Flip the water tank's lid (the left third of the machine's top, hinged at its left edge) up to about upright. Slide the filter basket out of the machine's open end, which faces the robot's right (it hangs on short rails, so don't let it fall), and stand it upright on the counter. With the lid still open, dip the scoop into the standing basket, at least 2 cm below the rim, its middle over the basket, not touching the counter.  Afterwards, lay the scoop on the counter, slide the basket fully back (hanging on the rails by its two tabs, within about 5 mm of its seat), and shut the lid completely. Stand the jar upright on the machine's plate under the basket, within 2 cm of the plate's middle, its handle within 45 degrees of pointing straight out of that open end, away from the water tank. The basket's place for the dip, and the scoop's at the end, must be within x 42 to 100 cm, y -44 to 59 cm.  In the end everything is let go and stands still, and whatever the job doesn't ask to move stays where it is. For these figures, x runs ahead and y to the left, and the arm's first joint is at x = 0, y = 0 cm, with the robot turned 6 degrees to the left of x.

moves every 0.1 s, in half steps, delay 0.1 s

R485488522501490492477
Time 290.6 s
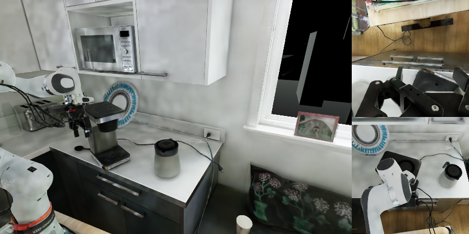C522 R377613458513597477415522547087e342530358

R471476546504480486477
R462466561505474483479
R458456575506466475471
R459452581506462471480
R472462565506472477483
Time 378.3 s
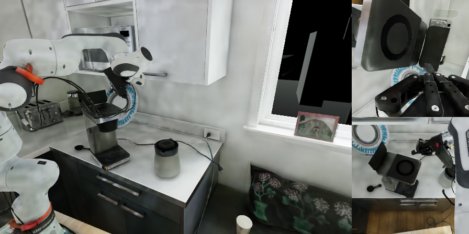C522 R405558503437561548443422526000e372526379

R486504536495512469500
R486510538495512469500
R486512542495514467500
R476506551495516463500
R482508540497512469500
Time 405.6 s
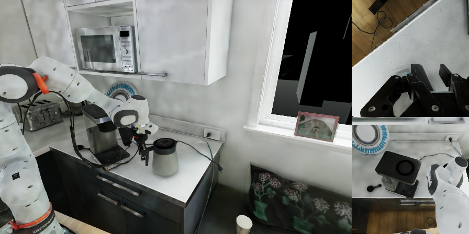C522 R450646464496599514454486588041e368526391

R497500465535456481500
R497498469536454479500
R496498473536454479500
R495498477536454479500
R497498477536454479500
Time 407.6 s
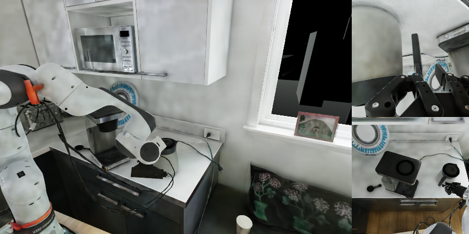C522 R455638459476553581403483482032e378528388

R517510494514480490500
R510510498507488493500
R502504498505492495500
R500500498505494497500
R500498498503496496500
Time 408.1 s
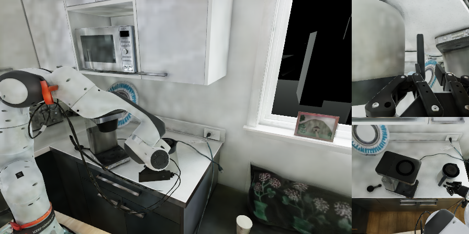C522 R457639459471550582404487474032e384530393

hold
hold
hold
hold
hold
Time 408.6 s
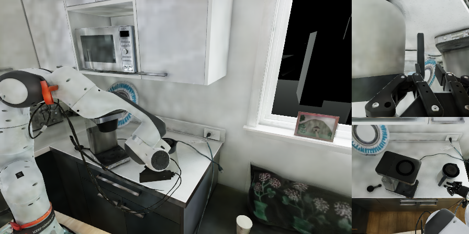C522 R458639458471549582404489473032e384530393

hold
hold
hold
hold
hold
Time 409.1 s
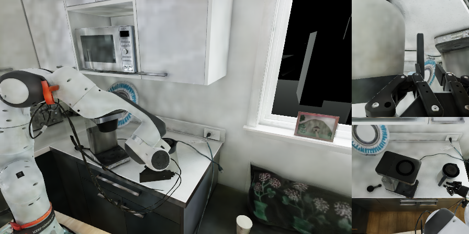C522 R457639458471550582405489472032e385530394

R502506510
R502512525
R501516535
R498522538
R496524538
R495526534
R500520524
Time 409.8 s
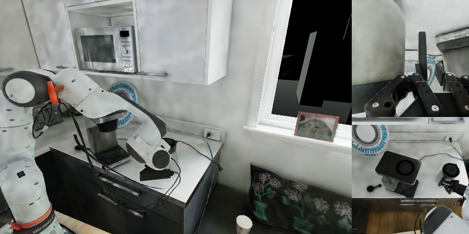C522 R456641464469548582405488472032e386531396

R501518520498502498494
R501514518499502496494
R502512514499502496495
R502506514
R502500512
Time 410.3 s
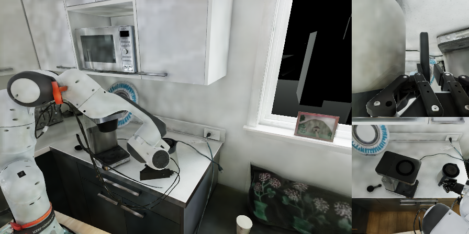C522 R455643467469548582405488471026e387532398

R504494511498502498495
R507488509496502497495
R505490507
R501492504
R499494504
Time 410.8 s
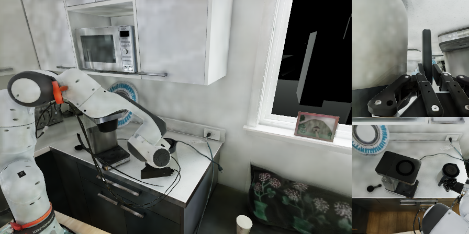C522 R456642468469548582405489471022e386532398

R499494504
R499494504496504499478
R499494504496504499478
R499494504498504500481
R498494500498502500483
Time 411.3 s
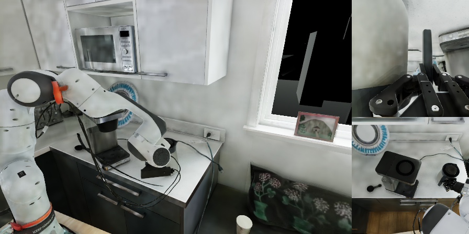C522 R456642469470549582405489472017e386532398

R496496497500502500483
R497496495500500500483
R495496493
R495496493
R497496493
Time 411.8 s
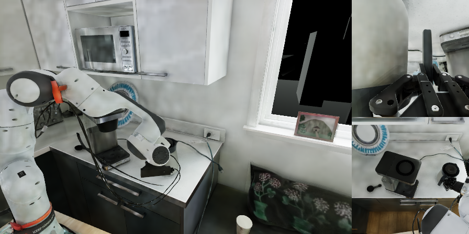C522 R456642469470550582405488472017e386531398

R497496493
R497496495
R498496500
hold
R500498502
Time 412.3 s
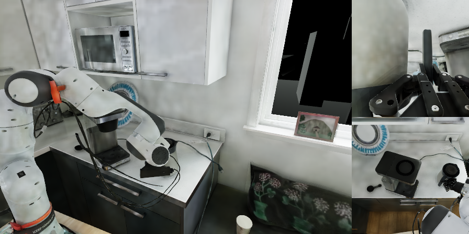C522 R456641468470550581405488472017e385531397

R500498502
R500498502
R500498502
R500498502
R500498502
R500498502
R500498502
R500498502
R500498502
R498480502
R498462502
R494450501505490497490
R488440498507480495490
R484436496509468491490
R486436496512460490490
R488438496511456492490
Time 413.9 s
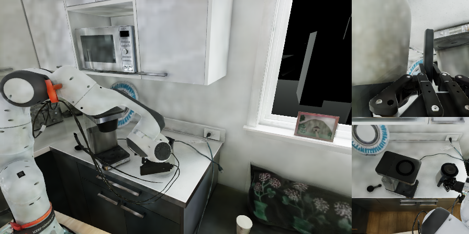C522 R451635467460549578409490460018e384530396

R488444496509452493490
R489462494507450495490
R491480495505448495490
R491494495505446495490
R492502497503446496490
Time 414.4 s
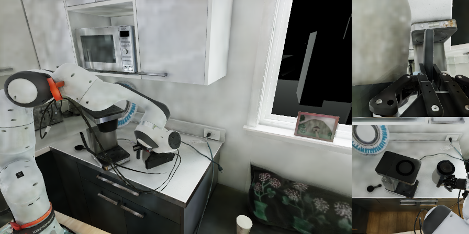C522 R445628464440547564425493434018e388532398

R493504495504446499490
R493502495504446499490
R491498493504446499490
R491496493504446499490
R489494492506446499490
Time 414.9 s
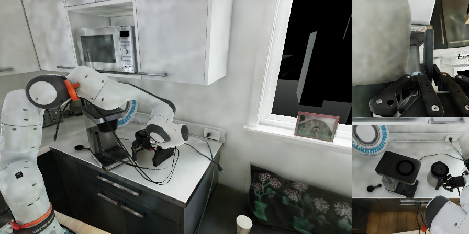C522 R439629461423548541450492414018e394537405

R487494492506446501490
R485494490506446501490
R483496489506446503490
R483496491506448503490
R485496494508454503490
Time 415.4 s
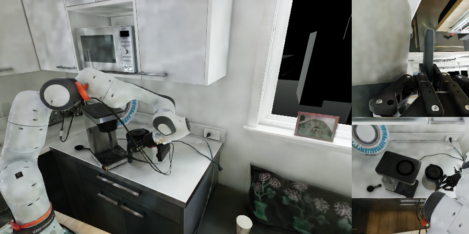C522 R434629457414549514479492402018e397540410

R488496496508460503490
R488494498506466503490
R488494500506468503490e517514509
R488494500505470505490e515512506
R488492500505472505490
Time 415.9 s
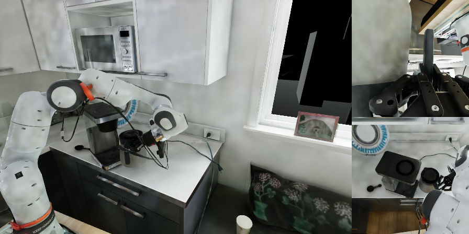C522 R431629455413549496500492400018e398542412

R492490501507478505490
R497490504507484505490
R499490506507490507490
R501490506507494507490
R503492507507496507490
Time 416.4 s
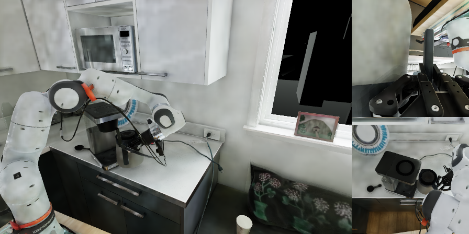C522 R429629454414549489508492401018e398542412

R503492507507496507490
R503492509507496507490
R500494510505496505490
R502498510
R500500510
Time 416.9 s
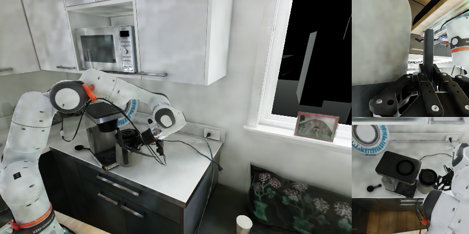C522 R430628454413548488510494401018e399543413

R499500506
R499500506
R497498504
R497498504
hold
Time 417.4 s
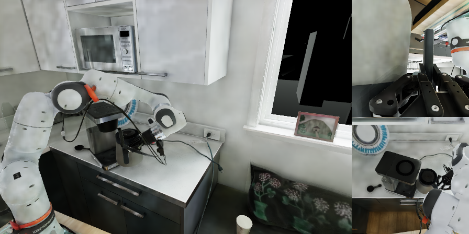C522 R430628455413547488510495401018e400544413

hold
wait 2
R496504501500500502490
R493510503499500506490
R489514506501500508490
R487520508501500508490
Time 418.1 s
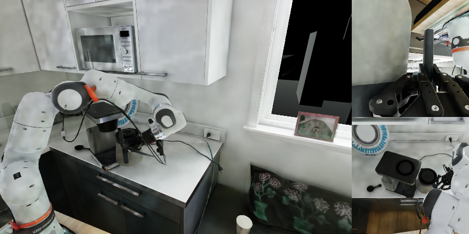C522 R429628455412546489510495401018e400544413

R482522511501498506490e515508494
R478520513e512502490
R474516514
R472516514
R470518514497498495490
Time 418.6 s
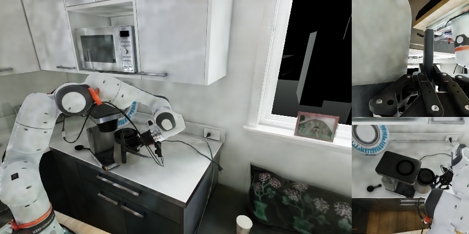C522 R426630458410542489512498401018e402545414

R463518517497498495490
R459518518497500495490
R457516520497500495490e484480483
R450514523497500493490e481478481
R444510524497500493490
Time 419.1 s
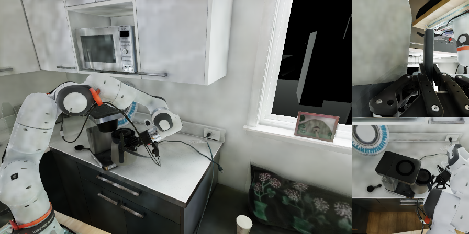C522 R421631462410541486514497401018e401545414

R440506521497500493490
R436504523497500491490
R433506526499500492490
R429508530499500492490
R429508530499500494490
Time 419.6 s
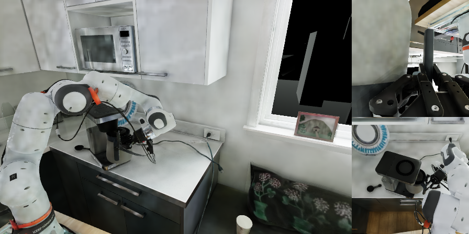C522 R412631467410541484517497401018e399543413

R433508526499500494490
R440508521499500494490e474478484
R449508517499502494490e478480483
R457508514499504494490
R466508509499504494490
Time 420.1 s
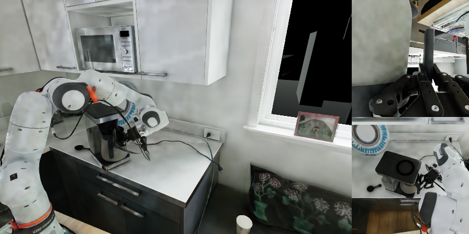C522 R404631472411541481519497402018e396542414

R471508508499504494490
R475510506499504494490
R475510506499504494490
R472510508499504494490
R475510506499504494490
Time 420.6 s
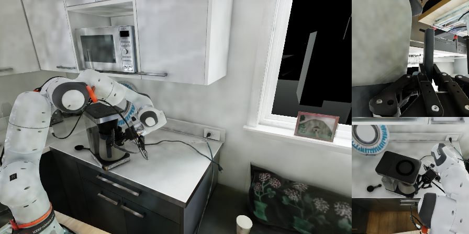C522 R401631473411541481520497402018e395541414

R477510505499504492490
R481510503499504492490
R484510502499506492490
R486510502499506494490
R486510500499504494490
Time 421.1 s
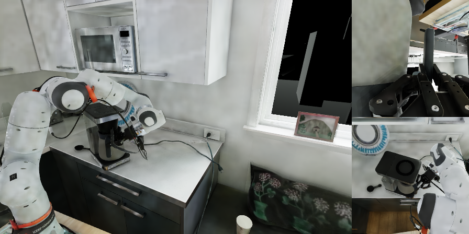C522 R400631474411541481519497402018e395541413

R486510500499504494490
R490510500
R492508499
R496508499
R498508500
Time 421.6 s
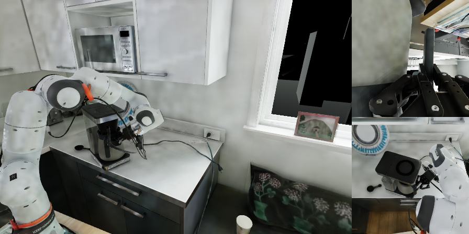C522 R398631474412544483517496402018e393539412

R500508500
R502508500
R502508500
R502508500
R502508500
R502508500
R502508500
R502508500
R502508500500498502514
R502508498500498502511
R502508498500498502511
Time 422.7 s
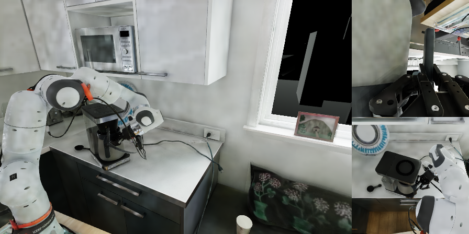C522 R398632474412544483517496402024e393539412

R505506497500498500505
R504502499
R504498499
R518488503
R532480505
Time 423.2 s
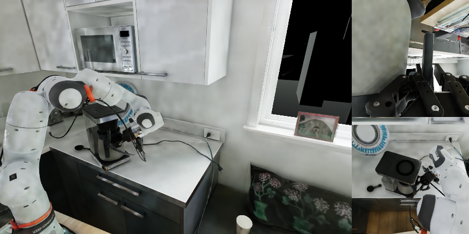C522 R398633473411542483517496402028e394540413

R545474509
R557468511
R569464496498498498505
R579462484496498497505e538518492
R573472456494498497530e531510482
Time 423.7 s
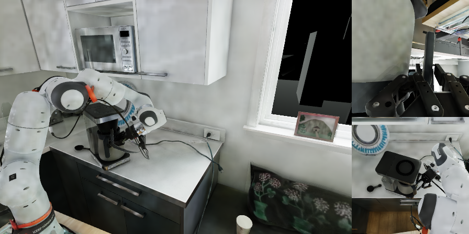C522 R404630475411543484517499401033e396541412

R564480439494498497526
R551486433494498497524
R538490437496496497540
R527492443496494497534
R518492448496492497526
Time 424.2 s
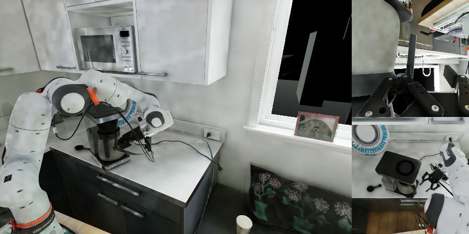C522 R412629467411542486515498401070e400542409

R513492451497492495517
R511492455497494495508
R511490455497496495500
R513488455497496495500e495488477
R513486453497496495500e496488475
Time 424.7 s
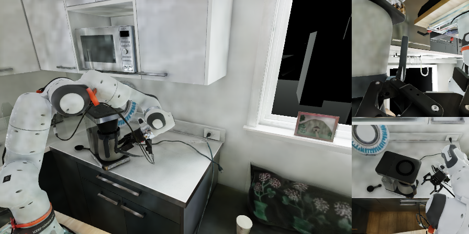C522 R413630463410542484516498401087e400542408

R513486457497496495500
R509486465497496495500
R506486471497496493500
R504486474497494493500
R504486476497494493500
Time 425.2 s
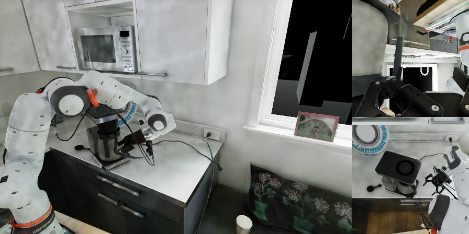C522 R414630461410541485516498401087e401541406

R504486476497494493500
R503486478497496495500
R502488484
R500492490
R499498496
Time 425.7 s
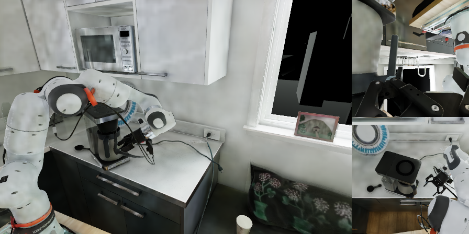C522 R415628458412543482518496402087e400540405

hold
R500504500
R502504502
R502504502
R504502503
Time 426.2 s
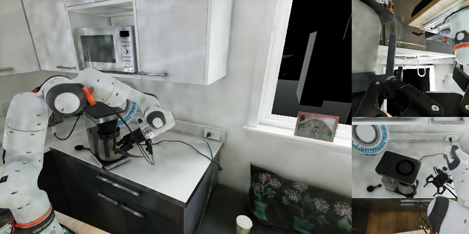C522 R415629457411543482518496402087e399540405

R504502503
R504502503
R504502503
R504502503
R503502505
R503502505
R501502504
R501502504
R503502505
R503500505
R503500505
R501500504
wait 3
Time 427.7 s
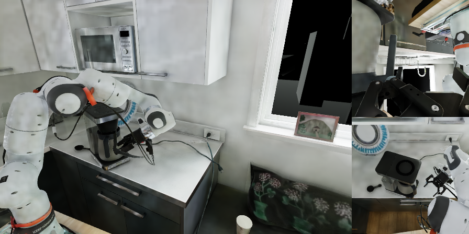C522 R415629458412543482518496402087e399540405

hold
hold
hold
hold
hold
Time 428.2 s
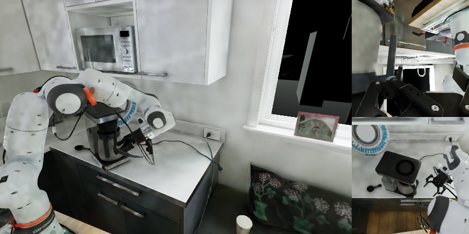C522 R415629458412543482518496402087e399540405

hold
hold
hold
hold
hold
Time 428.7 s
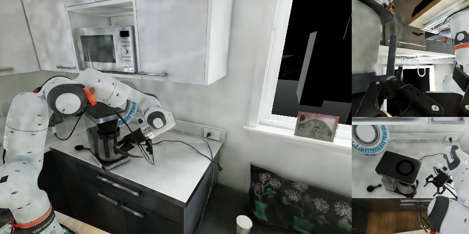C522 R415629458412543482518496402087e399540405

done
